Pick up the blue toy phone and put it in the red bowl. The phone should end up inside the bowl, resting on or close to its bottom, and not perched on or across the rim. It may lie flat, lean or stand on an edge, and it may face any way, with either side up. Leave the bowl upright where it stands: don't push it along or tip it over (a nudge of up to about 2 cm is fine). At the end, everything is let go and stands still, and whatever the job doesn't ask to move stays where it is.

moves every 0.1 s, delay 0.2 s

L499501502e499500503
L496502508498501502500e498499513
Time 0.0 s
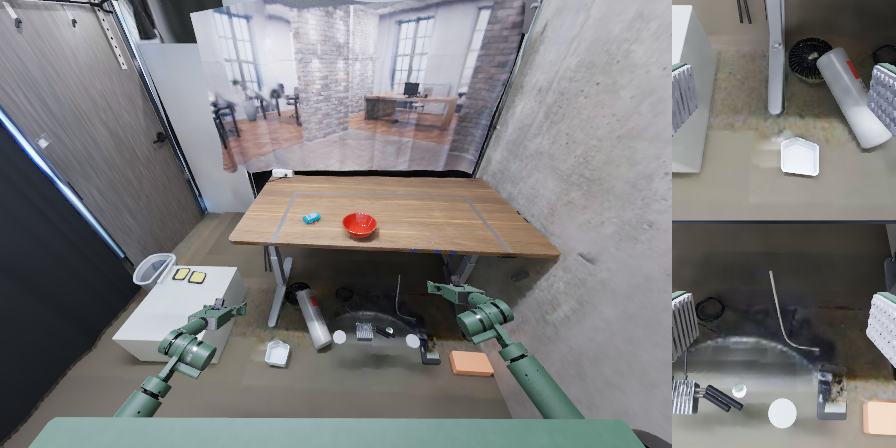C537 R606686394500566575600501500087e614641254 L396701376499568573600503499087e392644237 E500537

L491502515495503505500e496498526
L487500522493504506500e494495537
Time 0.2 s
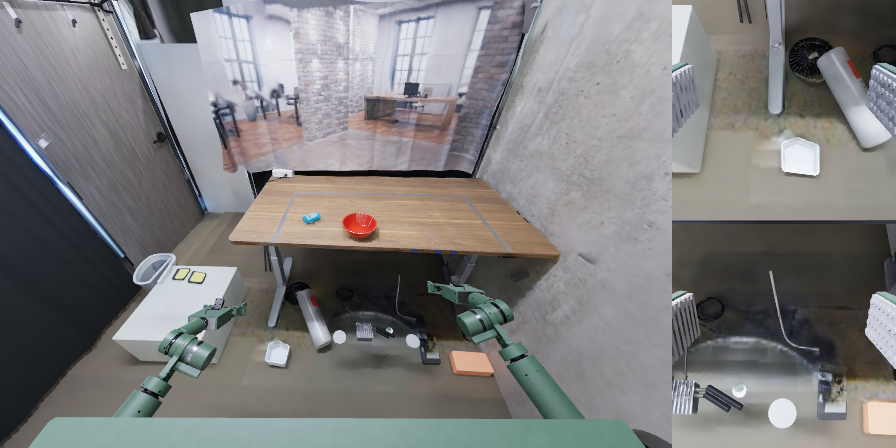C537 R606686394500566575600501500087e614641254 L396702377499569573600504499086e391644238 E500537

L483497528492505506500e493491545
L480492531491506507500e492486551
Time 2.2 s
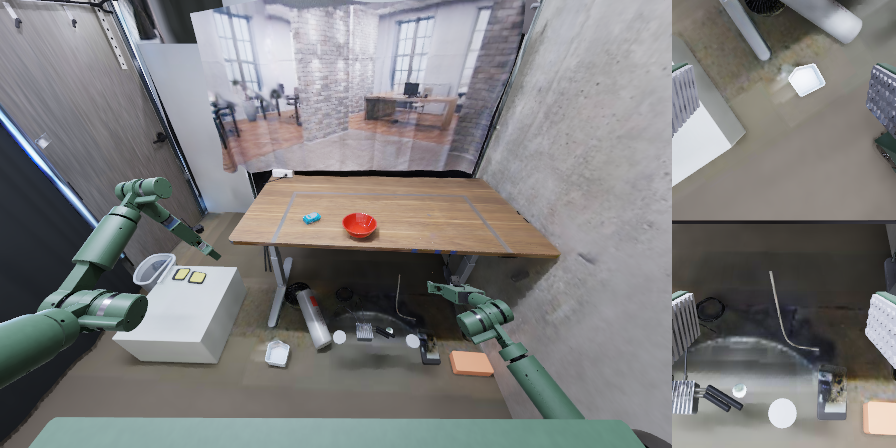C537 R606686394500566575600501500087e614641254 L379654400519594528582501443086e376594306 E500537

B509498490
B514497486
B517496483
B519496481
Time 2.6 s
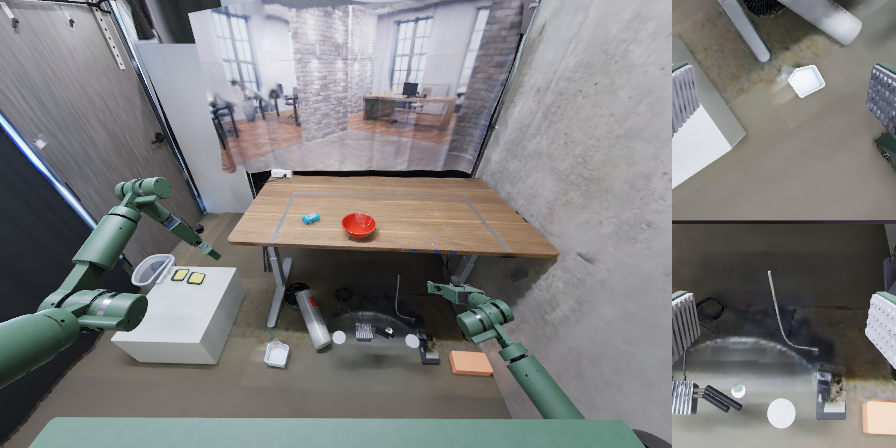C537 R607686394500566575600501499087e614641254 L380654401519594528582501443086e376594307 E500537

B519496481
B519496481
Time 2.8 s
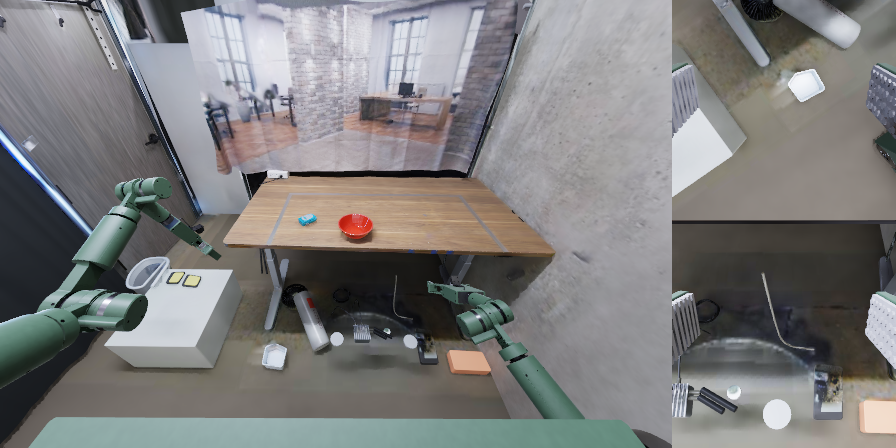C538 R608685393501566575600501498087e612639253 L381653404519594528581501441086e376593309 E500537

B519495480
B519495480
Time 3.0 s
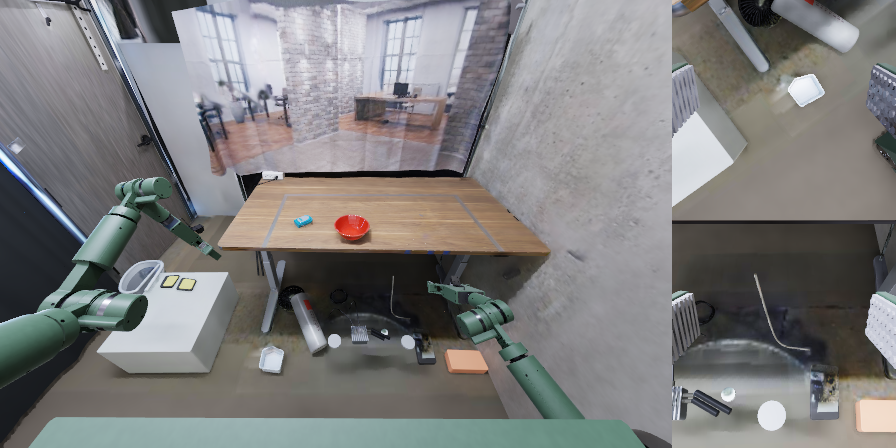C538 R609686396501566575600501498087e613641256 L382654407519594528581501441086e377594312 E500537

B519495480
B519495481
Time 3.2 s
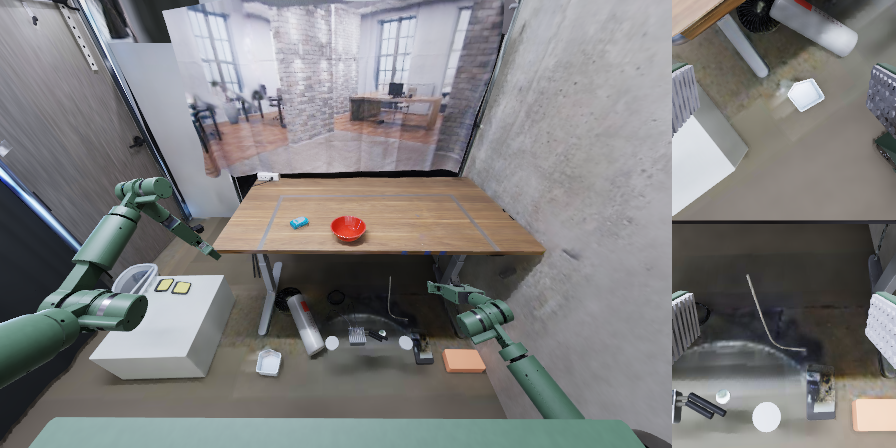C537 R607688393501566575600501498087e612643254 L380656404519594528581501441086e375596309 E500537

B519496481
B519496481
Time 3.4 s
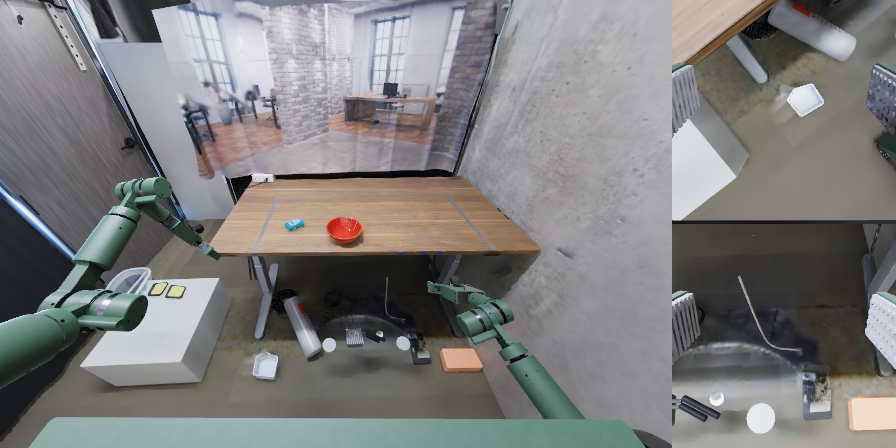C538 R608688394501566575600501499087e614643254 L381656403519594528581501442086e377596309 E500537

B518496481
B519495481
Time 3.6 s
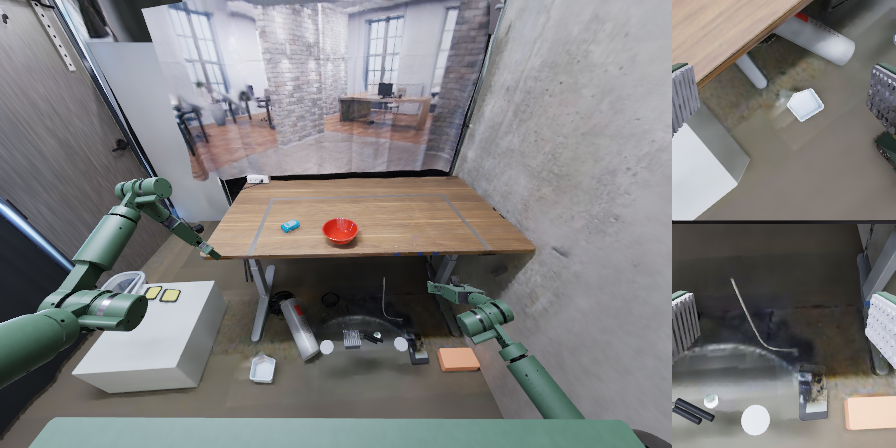C538 R603689394501566575600501498087e608644254 L376657404519594528581501441086e371597310 E500537

B519495481
B519495481
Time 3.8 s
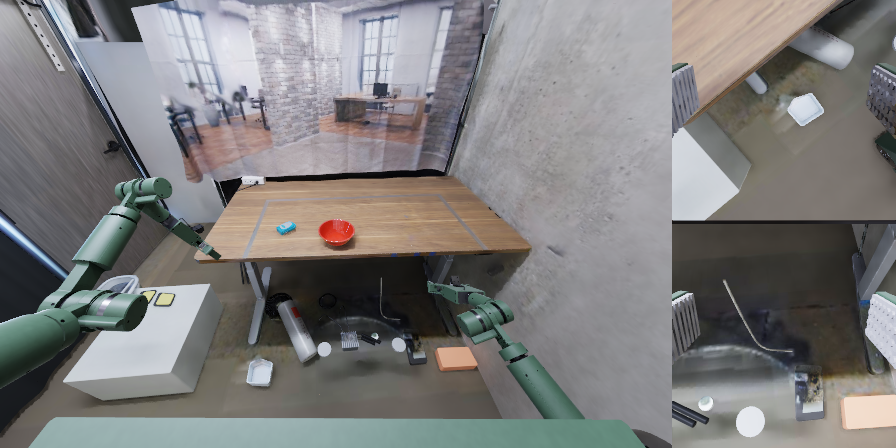C537 R608686396501566575600501498087e612640256 L381654407519594528581501441086e376594313 E500537

B519495480
B519496480
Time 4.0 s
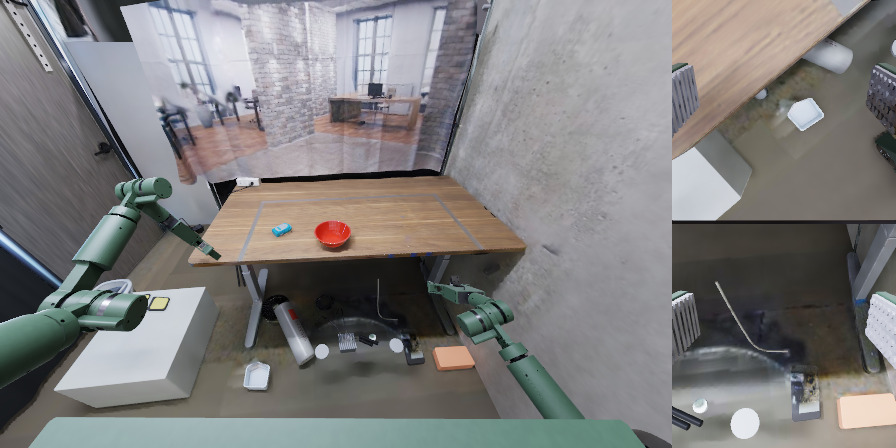C538 R610690389502566575600501496087e613645249 L383658403520594528580501440086e377598308 E500537

B519496480
B519496481
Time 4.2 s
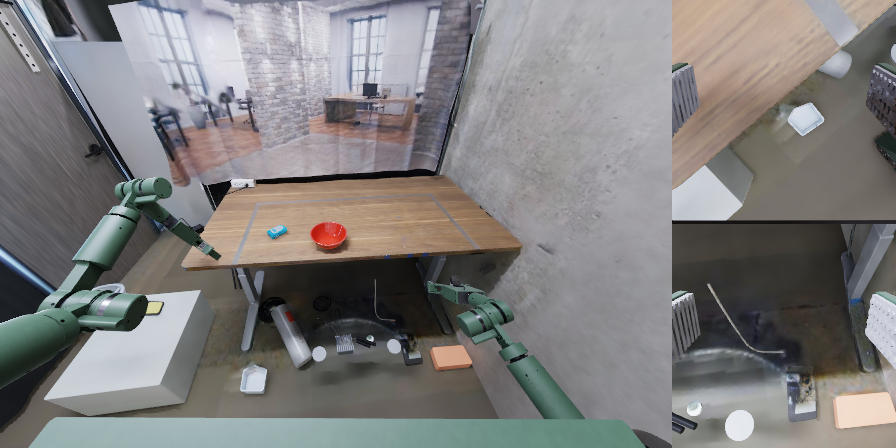C538 R607688394500566575600501499087e614643255 L380656402519594528582501443086e377596307 E500537

B519496481
B519495481
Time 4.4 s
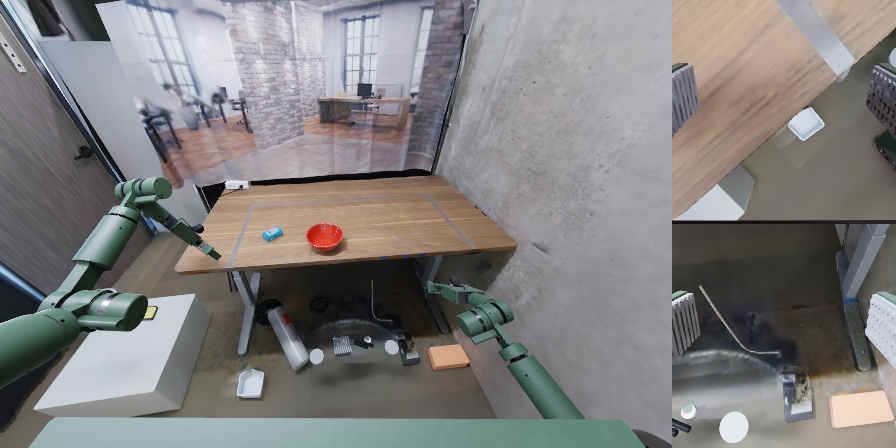C537 R609688392501566575600501498087e614642252 L382656403519594528581501441086e377596309 E500537

B519495481
B518495481
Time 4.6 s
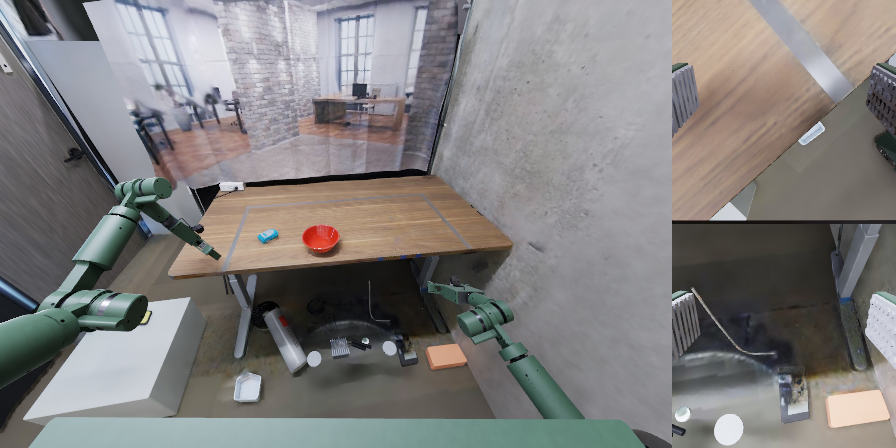C537 R607686394501566575600501498087e612641254 L380654405519594528581501441086e376594310 E500537

B519496480
B519496480
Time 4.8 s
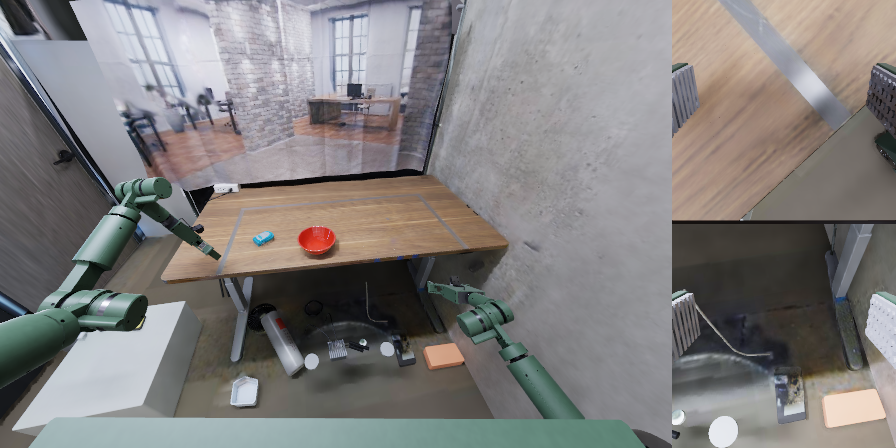C538 R606687393501566575600501498087e612642253 L379655402519594528581501442086e375595308 E500537

B519496480
B519496481
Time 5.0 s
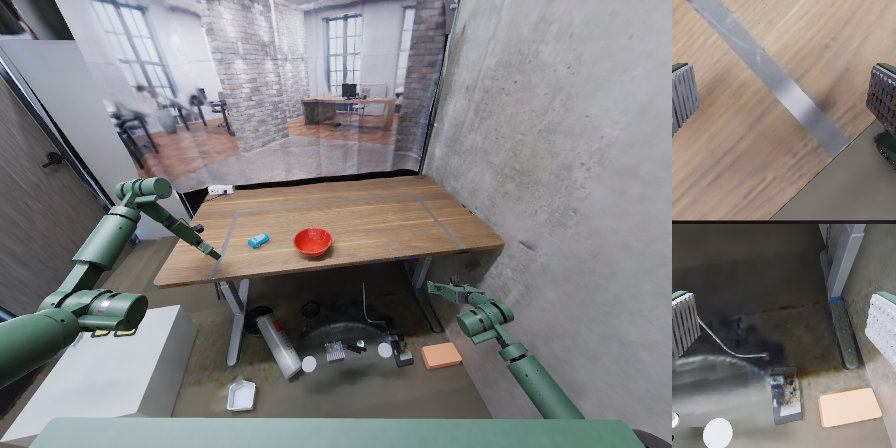C538 R609689394500566575600501499087e616643254 L382656401519594528582501443086e379596306 E500537

B519496481
B519496481
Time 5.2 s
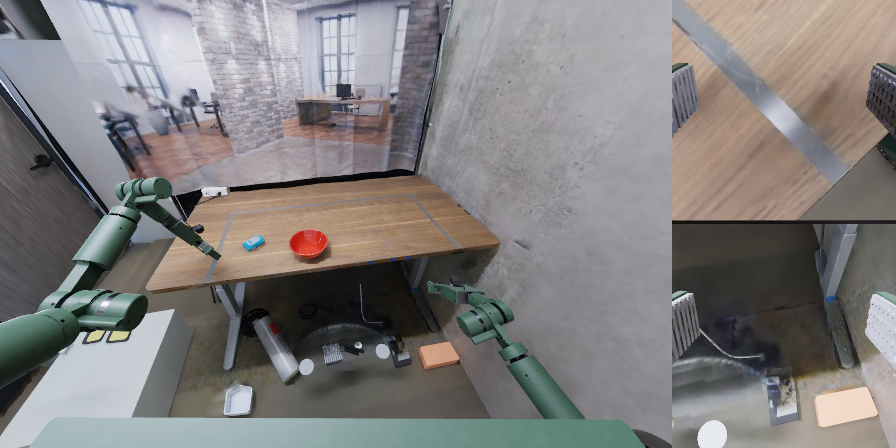C538 R611691394501566575600501499087e617646254 L384659403519594528581501442086e380599308 E500537

B519496481
B519495480
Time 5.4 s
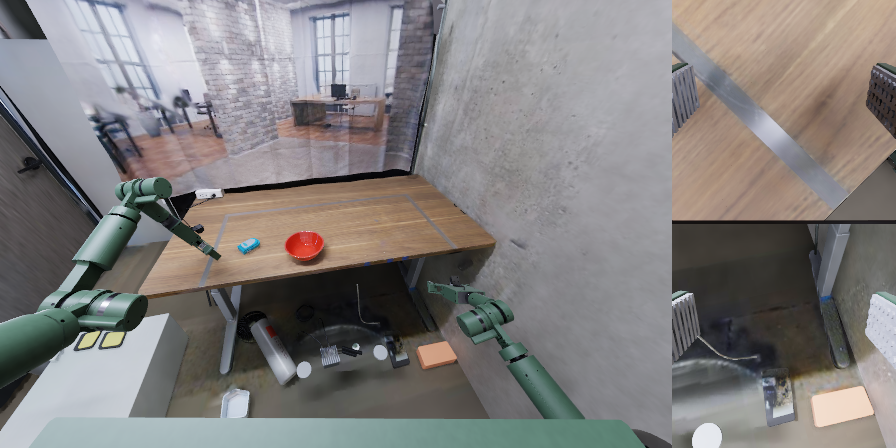C538 R608688393500566575600501499087e614642253 L381655402519594528582501442086e377596307 E500537

B519495481
B519495481
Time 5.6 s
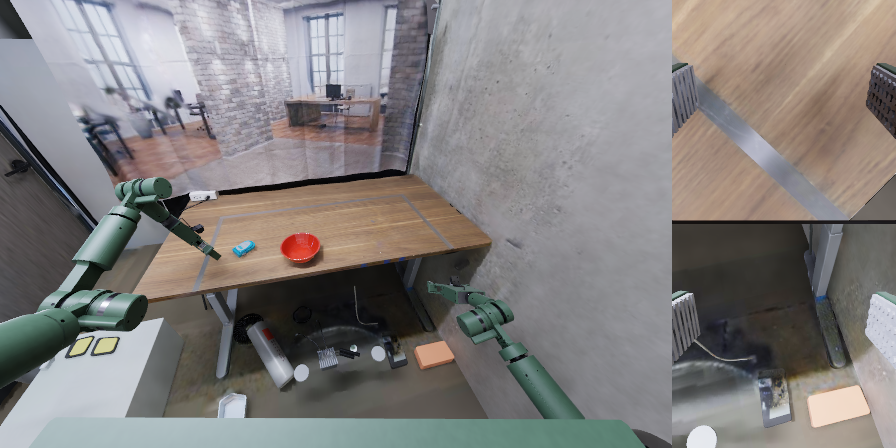C538 R609689391502566575600501497087e612643251 L382656405520594528580501440086e376596311 E500537

B519496480
B519496481
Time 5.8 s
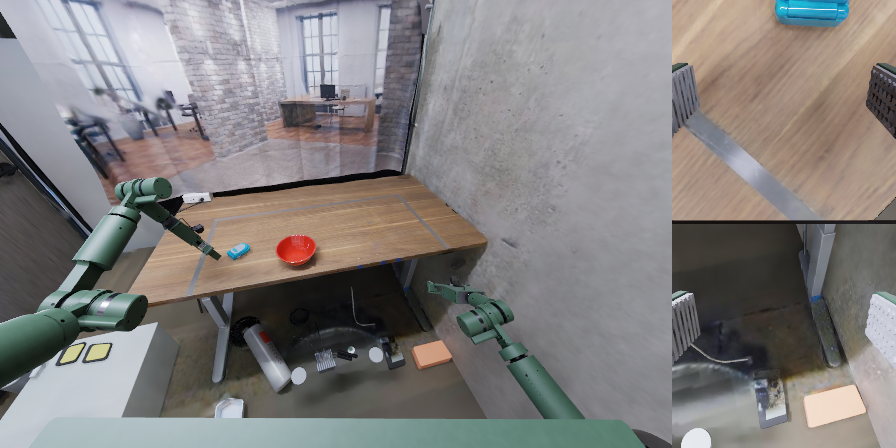C537 R608687395501566575600501499087e614641255 L381654404519594528581501442086e377595310 E500537

B519496481
B519496481
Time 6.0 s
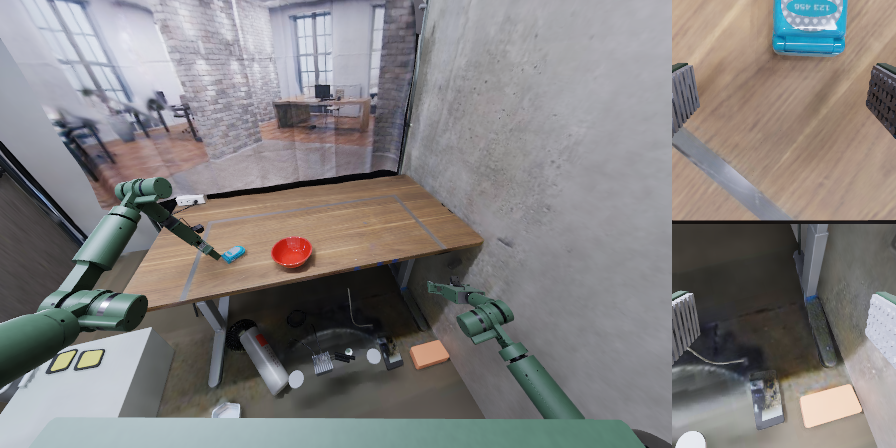C537 R609688393501566575600501498087e614642254 L382656404519594528581501441086e377596310 E500537

B519496481
B514497486
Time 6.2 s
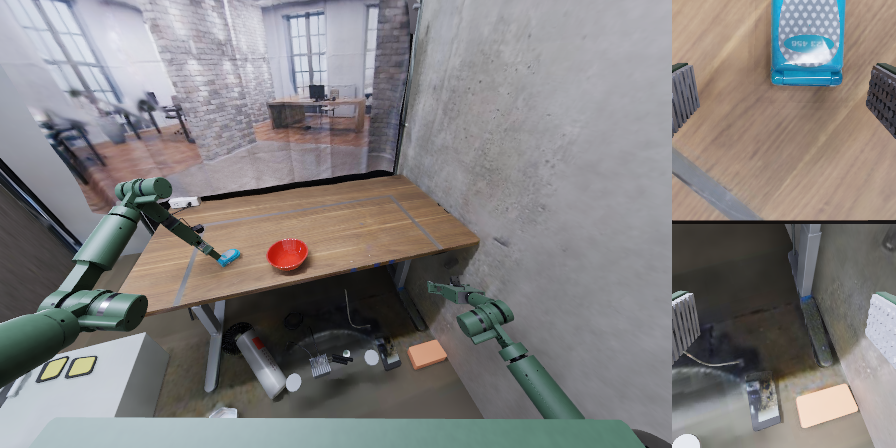C538 R609690396502566575600501497087e612644256 L382658410520594528580501440086e376598315 E500537

B509498491
hold
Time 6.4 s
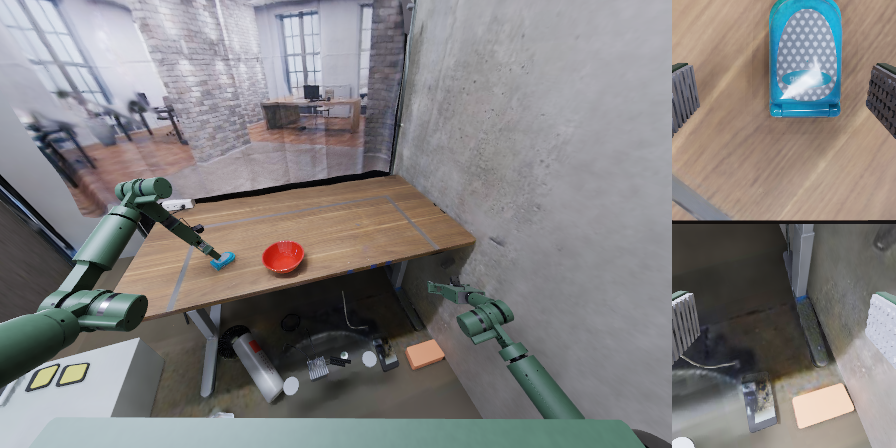C538 R609690390503566575600501495087e610645250 L382658406520594527580501439086e375598312 E500537

hold
hold
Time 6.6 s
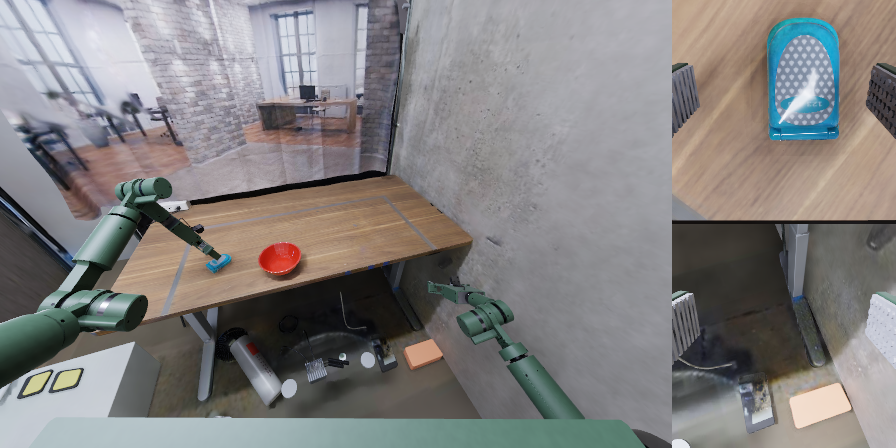C537 R606686396500566575600501499087e613640256 L379654405519594528582501442086e375594310 E500537

hold
hold
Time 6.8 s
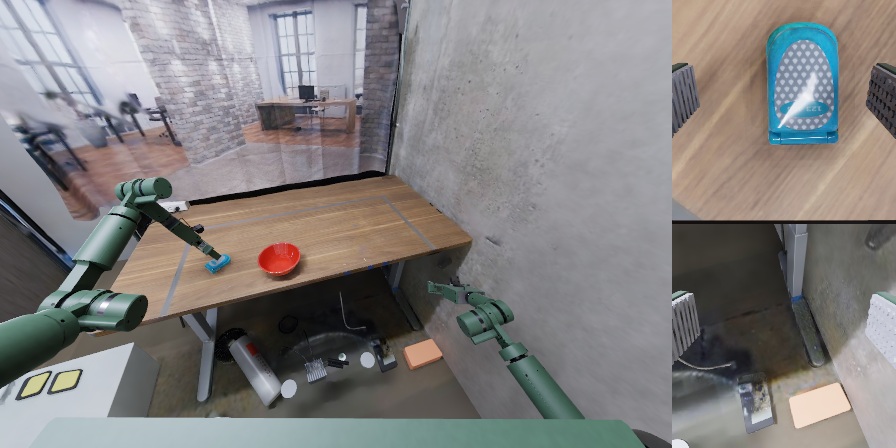C537 R606686396500566575600501499087e613640256 L379654405519594528582501442086e375594310 E500537

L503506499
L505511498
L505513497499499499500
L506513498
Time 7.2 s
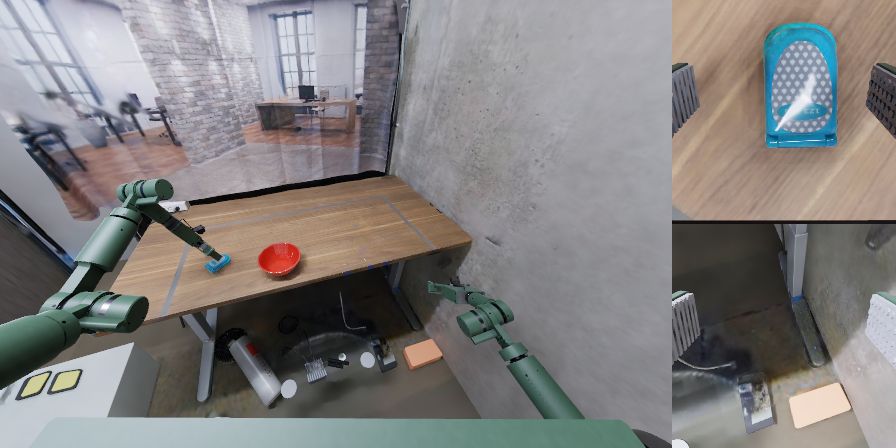C537 R606686396500566575600501499087e613640256 L379655405519594528582501442086e375595310 E500537

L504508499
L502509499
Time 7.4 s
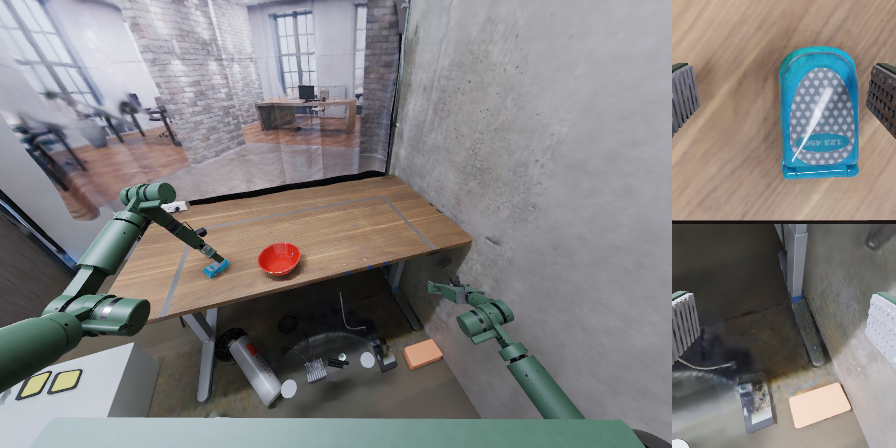C537 R606686396500566575600501499087e613640256 L381658404519594528582500443086e376596309 E500537

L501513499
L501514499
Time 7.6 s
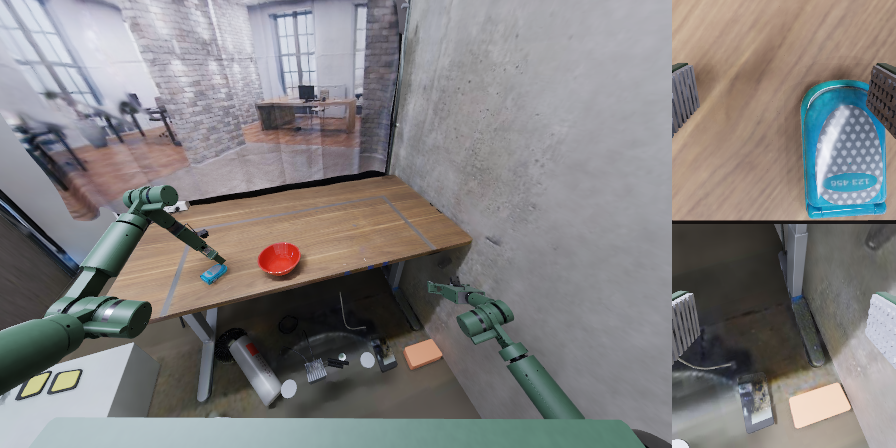C537 R606686396500566575600501499087e613640256 L382660404520594528582500443086e377597309 E500537

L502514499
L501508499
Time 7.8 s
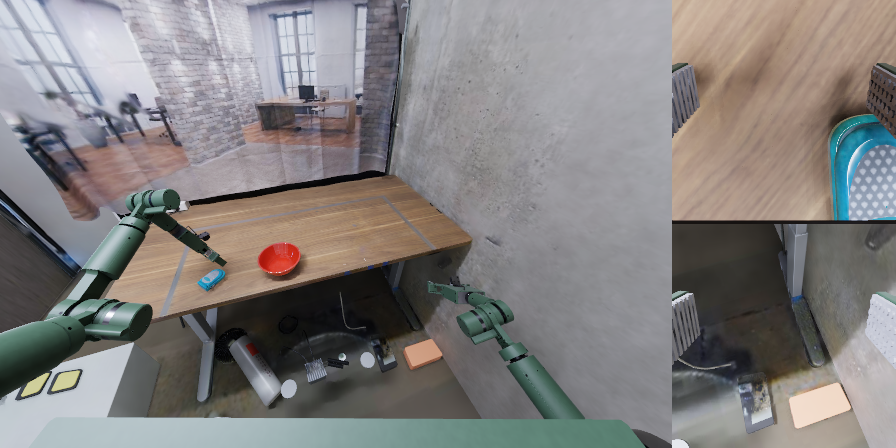C537 R606686396500566575600501499087e613640256 L382662404520594528582500443086e377599308 E500537

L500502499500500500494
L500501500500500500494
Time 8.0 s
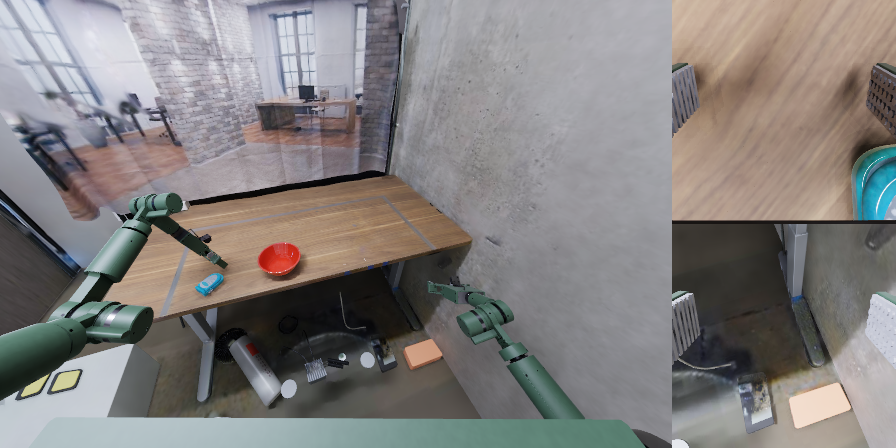C537 R606686396500566575600501499087e613640256 L382665404520594528582500443086e377600308 E500537

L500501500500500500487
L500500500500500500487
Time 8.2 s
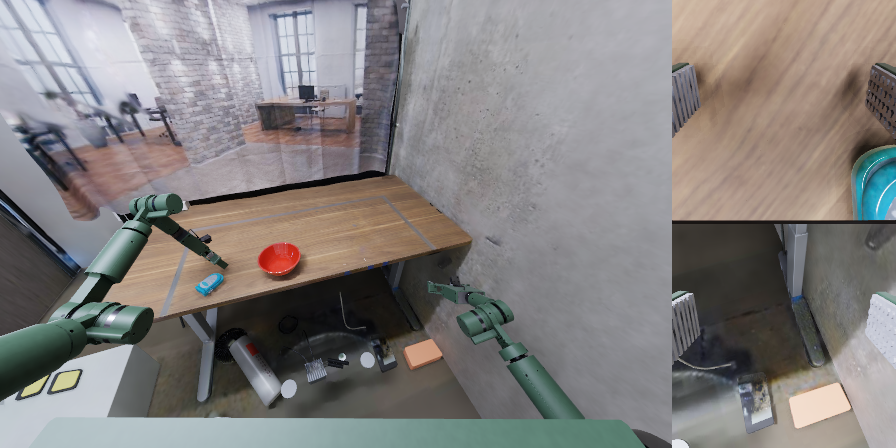C537 R606686396500566575600501499087e613640256 L382665404520594528582500443083e377600307 E500537

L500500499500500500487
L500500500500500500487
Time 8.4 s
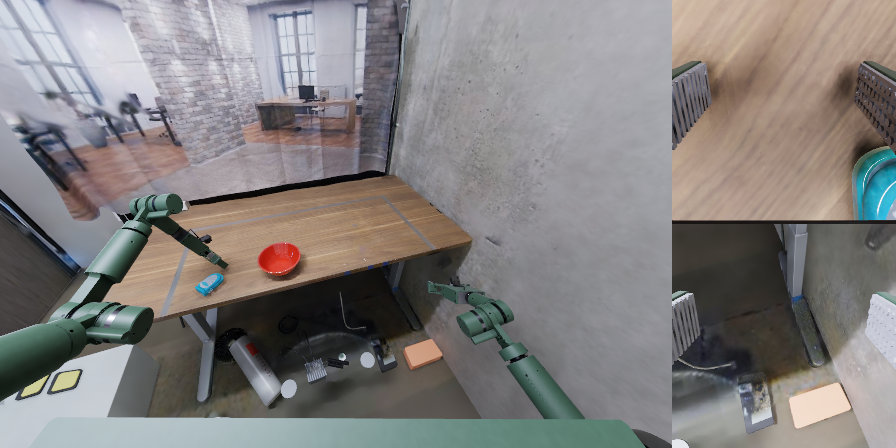C537 R606686396500566575600501499087e613640256 L382665404520594528582500443073e377600307 E500537

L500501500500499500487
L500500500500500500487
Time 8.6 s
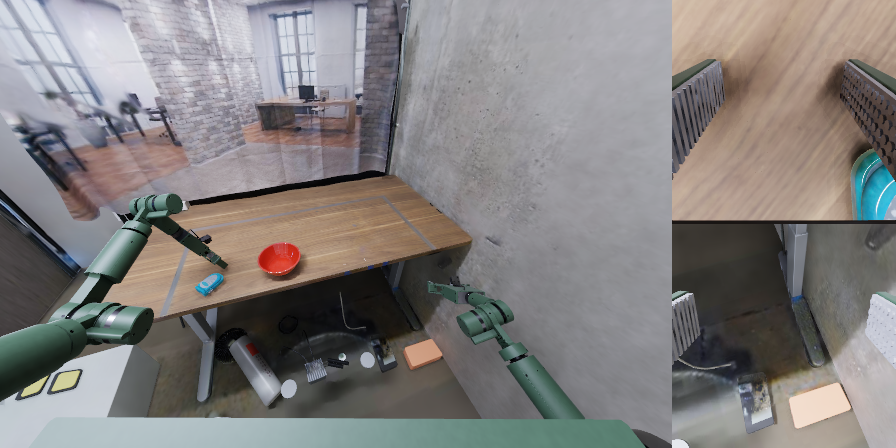C537 R606686396500566575600501499087e613640256 L382665403520594528582500443062e377600307 E500537

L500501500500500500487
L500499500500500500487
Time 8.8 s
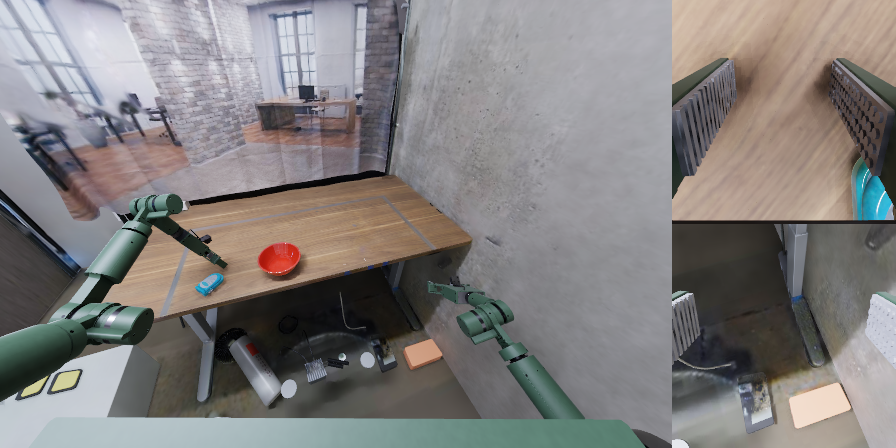C537 R606686396500566575600501499087e613640256 L382665403519594528582500443050e377600307 E500537

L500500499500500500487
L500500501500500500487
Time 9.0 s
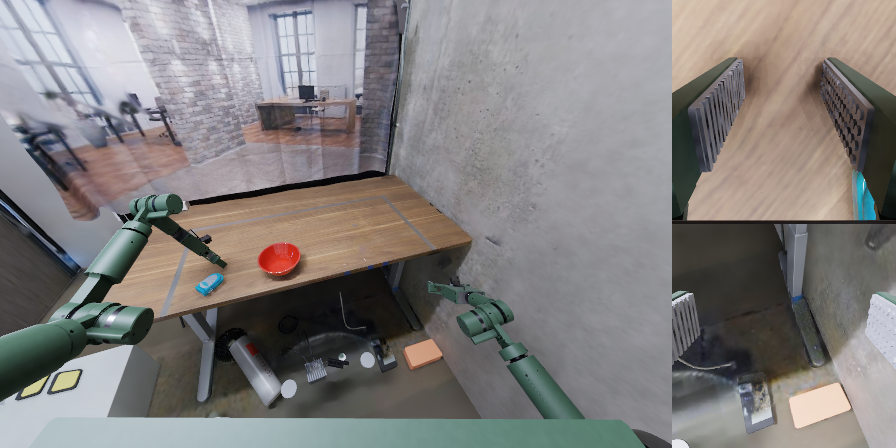C537 R606686396500566575600501499087e613640256 L382665403520594528582500443039e377600307 E500537

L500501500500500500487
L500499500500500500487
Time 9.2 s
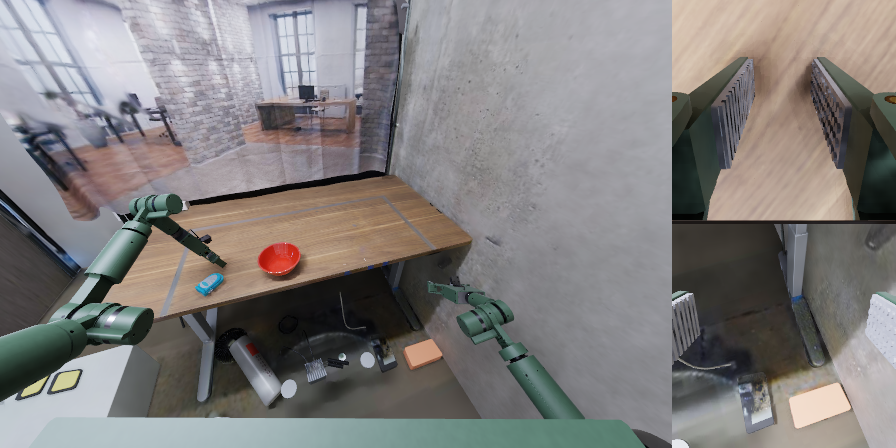C537 R606686396500566575600501499087e613640256 L382665403519594528582500443029e377600307 E500537

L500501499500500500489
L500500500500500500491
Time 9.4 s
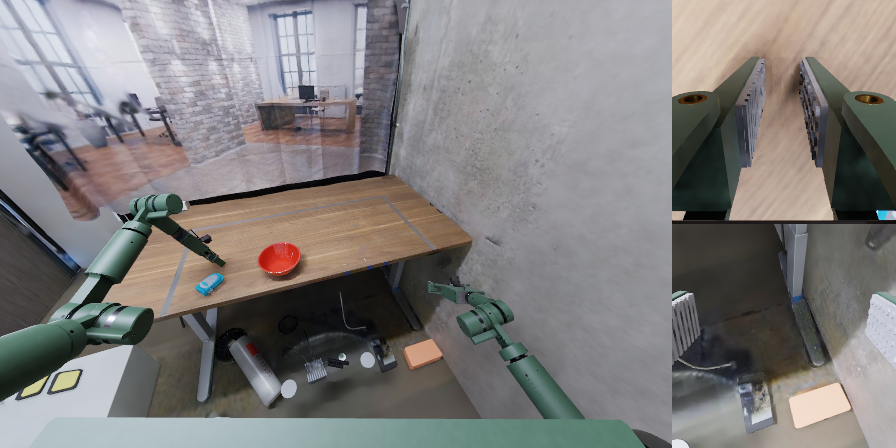C537 R606686396500566575600501499087e613640256 L382665403519594528582500443017e377600307 E500537

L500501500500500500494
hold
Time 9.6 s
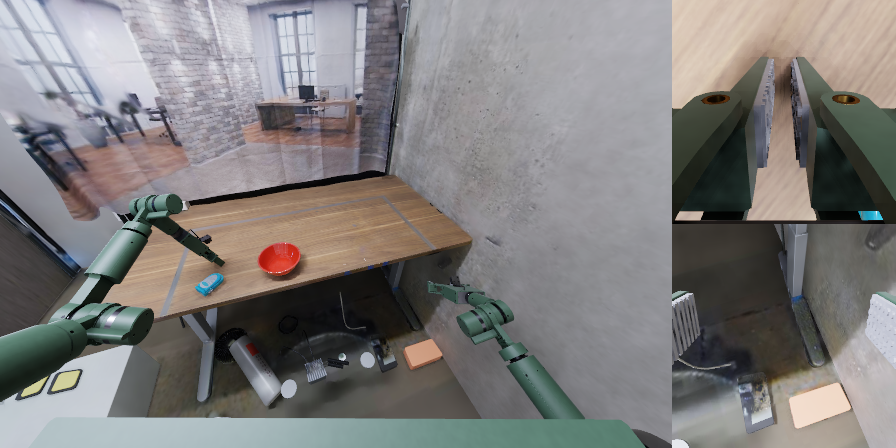C537 R606686396500566575600501499087e613640256 L382665403520594528582500443006e377600307 E500537

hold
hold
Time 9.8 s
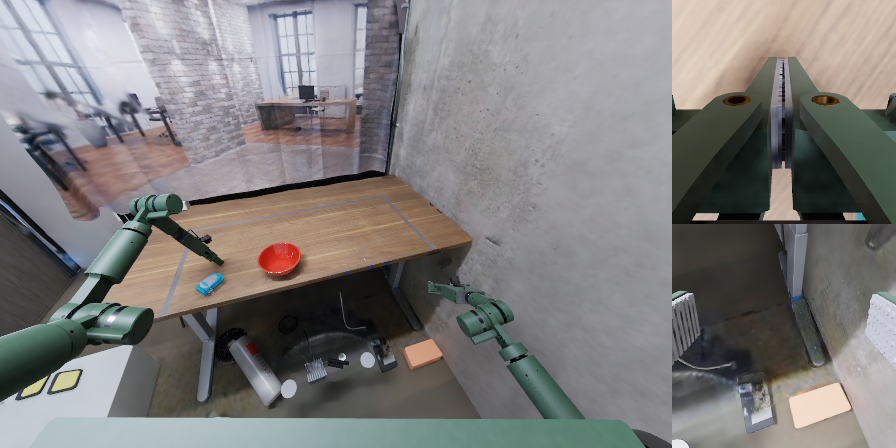C537 R606686396500566575600501499087e613640256 L382665404520594528582500443000e377600307 E500537

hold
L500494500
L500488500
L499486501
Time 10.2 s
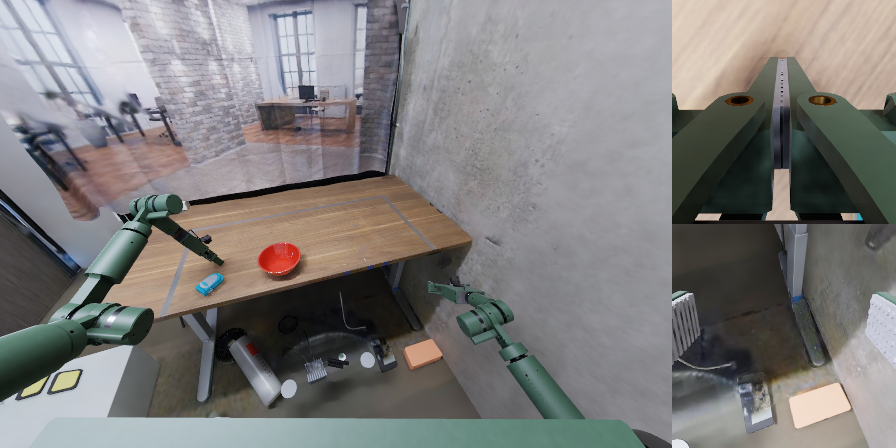C537 R606686396500566575600501499087e613640256 L382665403520594528582500443000e377600307 E500537

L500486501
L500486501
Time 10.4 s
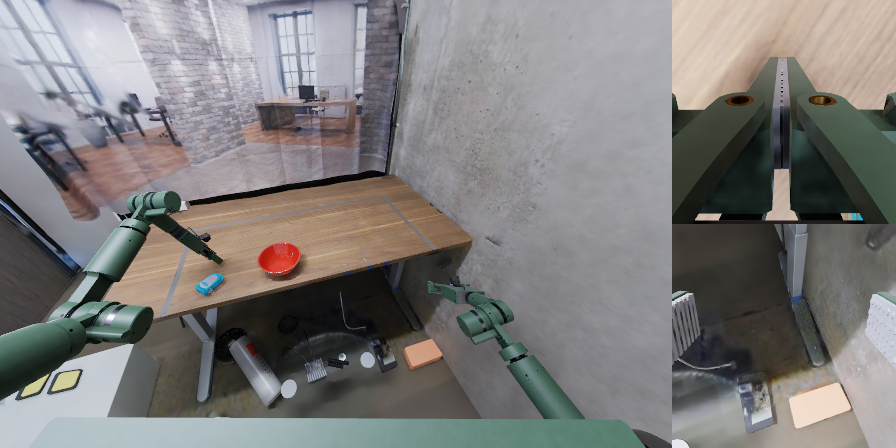C537 R606686396500566575600501499087e613640256 L382662403519594528582500443000e377599308 E500537

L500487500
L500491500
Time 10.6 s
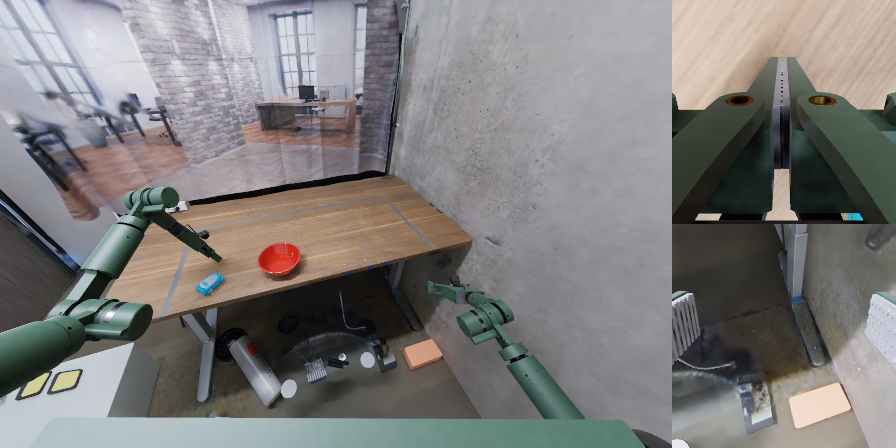C537 R606686396500566575600501499087e613640256 L382659403519594528582500443000e377598308 E500537

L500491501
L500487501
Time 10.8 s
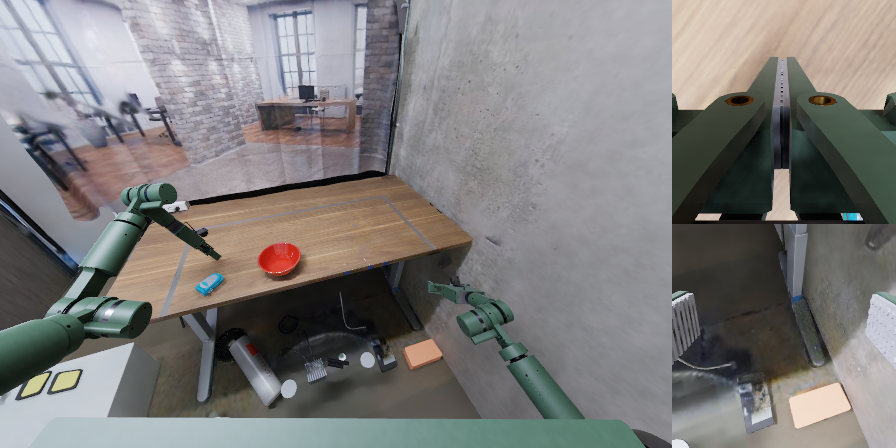C537 R606686396500566575600501499087e613640256 L382656403519594528582500443000e377597309 E500537

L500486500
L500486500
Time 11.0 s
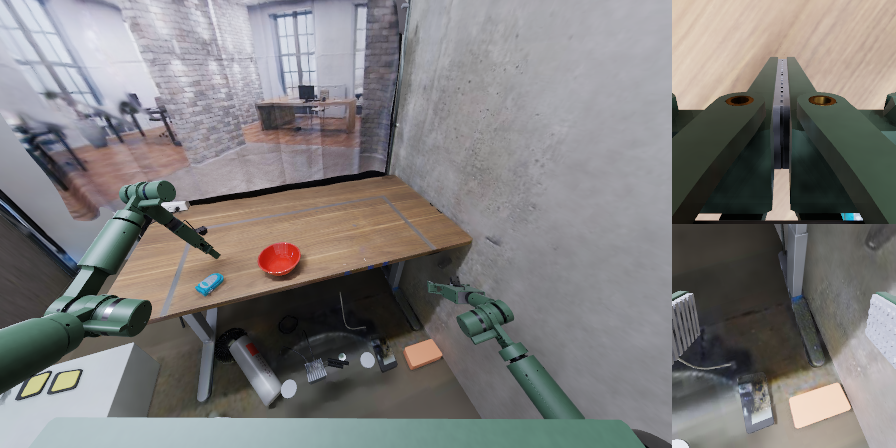C537 R606686396500566575600501499087e613640256 L382655403519594528582500443000e377597309 E500537

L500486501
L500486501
